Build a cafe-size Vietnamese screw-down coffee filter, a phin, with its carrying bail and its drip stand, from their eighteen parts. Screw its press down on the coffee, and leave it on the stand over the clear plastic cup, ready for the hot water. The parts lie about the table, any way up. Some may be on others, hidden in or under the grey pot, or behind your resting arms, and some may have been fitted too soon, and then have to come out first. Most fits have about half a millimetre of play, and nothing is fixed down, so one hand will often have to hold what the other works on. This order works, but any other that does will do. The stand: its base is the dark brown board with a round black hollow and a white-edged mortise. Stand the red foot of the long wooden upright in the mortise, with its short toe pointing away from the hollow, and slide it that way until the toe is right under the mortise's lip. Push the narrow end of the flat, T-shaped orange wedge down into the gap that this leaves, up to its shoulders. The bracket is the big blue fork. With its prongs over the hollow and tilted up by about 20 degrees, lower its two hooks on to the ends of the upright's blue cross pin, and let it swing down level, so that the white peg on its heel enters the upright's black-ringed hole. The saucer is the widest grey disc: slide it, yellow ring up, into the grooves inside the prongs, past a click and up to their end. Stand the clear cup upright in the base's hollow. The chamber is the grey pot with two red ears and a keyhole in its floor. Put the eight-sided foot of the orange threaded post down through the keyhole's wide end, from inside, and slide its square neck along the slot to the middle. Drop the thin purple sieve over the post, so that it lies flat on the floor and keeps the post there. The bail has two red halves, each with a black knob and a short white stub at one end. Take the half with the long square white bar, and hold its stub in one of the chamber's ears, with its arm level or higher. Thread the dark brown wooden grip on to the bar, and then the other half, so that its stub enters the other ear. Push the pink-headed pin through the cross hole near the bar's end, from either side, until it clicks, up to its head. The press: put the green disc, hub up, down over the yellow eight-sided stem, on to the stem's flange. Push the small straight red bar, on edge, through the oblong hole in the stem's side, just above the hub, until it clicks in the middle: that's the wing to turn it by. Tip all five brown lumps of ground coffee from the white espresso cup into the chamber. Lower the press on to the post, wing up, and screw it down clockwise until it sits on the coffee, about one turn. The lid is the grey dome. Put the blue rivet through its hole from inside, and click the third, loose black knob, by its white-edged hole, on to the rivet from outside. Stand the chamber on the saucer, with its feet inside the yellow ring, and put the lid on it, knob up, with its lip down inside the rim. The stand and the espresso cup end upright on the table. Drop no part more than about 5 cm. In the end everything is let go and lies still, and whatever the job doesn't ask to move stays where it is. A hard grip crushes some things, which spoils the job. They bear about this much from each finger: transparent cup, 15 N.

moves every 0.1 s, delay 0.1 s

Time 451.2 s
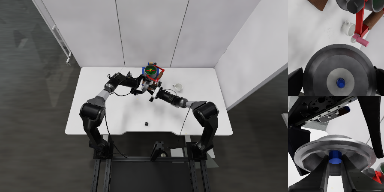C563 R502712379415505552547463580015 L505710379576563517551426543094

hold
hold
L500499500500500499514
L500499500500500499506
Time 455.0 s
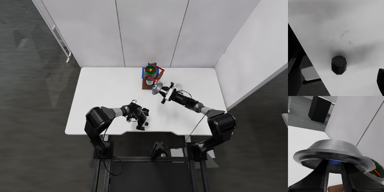C563 R519701370415505552546463580015 L503752330528596495528497596099

hold
hold
hold
L501503500500500500460
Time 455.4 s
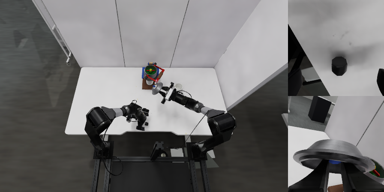C563 R519701370415505552546463580015 L503753330528596496528496596099

L502506500500500500460
L502509500500500500460
L502511500500500501477
L503511500500500500489
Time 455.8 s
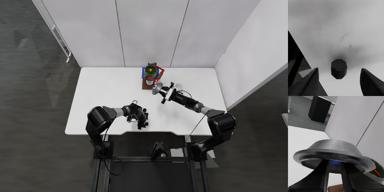C563 R519701370415505552546463580015 L503755330527596496528496596046

L504510500
L504509500
L504509499
L503508499
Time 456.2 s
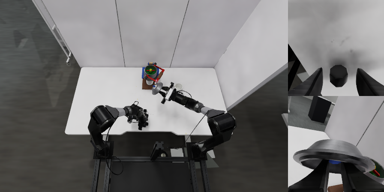C563 R519701370415505552546463580015 L504759330527596496527496596043

L503507499
L502503499
L502501499
hold
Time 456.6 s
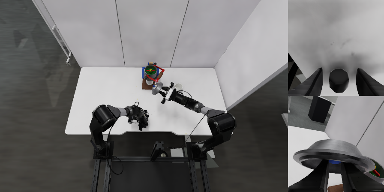C563 R519701370415505552546463580015 L504760330527596496527496596043

hold
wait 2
L501500499500500500460
L501500499500500500460
L500500500500500500472
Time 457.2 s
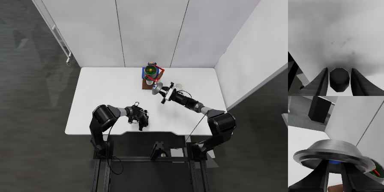C563 R519701370415505552546463580015 L505760330527596496528496596024

L500500500500500500478
L500500500500500500478
L500500500500500500478
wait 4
R501510500491503502490 L500486500
R501520500483506504490 L500473500
R503531499475510506490 L504451506505500495490
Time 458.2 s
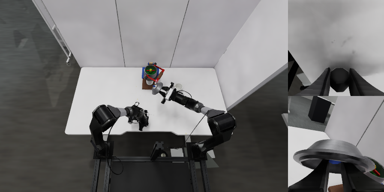C563 R520702371415506553549468581015 L505758330527596496527496596023

R506540498470512505490 L506434510509501492490
R506537497474511504490 L508422514514501487490
R506532497478509503490 L508417516517501484490
R504521497487506501490 L505414515520502482490
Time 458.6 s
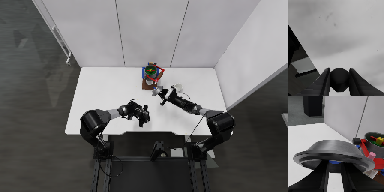C563 R521711370421515560559493580015 L508736334540591508526480594023

R502514497492503500490 L503413514521502482490
R501509497496501499490 L499415520526504485490
R500508497497501499490 L496417528530506488490
R500508496497501499490 L495433548535509498490
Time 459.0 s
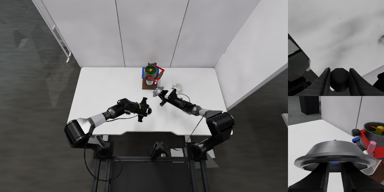C563 R521713370423517561561498579015 L509710339556578526524454585023

R500508496 L496448565538510507490
R501507497 L497473578537511517490
R501504499 L498493583534512523490
L499507577528511525490
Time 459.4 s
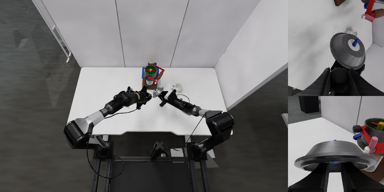C563 R522715370423519561562499578015 L509701360552571547540431560023

L499511569525511524490
L505509547519509518490
L511506530514507513490
L514502512509504506490
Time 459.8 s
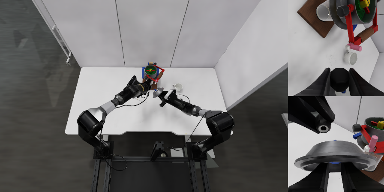C563 R522715370423519561562499578015 L510708377541572556562433541023

L516499501506502502490
L512495499504501499490
L507493500503501499490
L503493502
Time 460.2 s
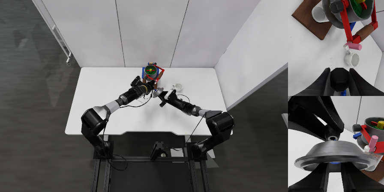C563 R522715370423519561562499578015 L514709377541571558564433538023

L502494503
L502494502
L502493502
L501494502
L501494502
L501495502
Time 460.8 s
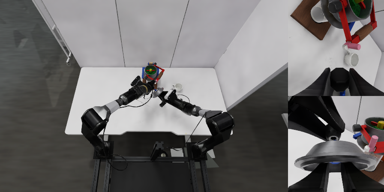C563 R522715370423519561562499578015 L514709377541570558564432537023

L501496501
L500498500
hold
hold
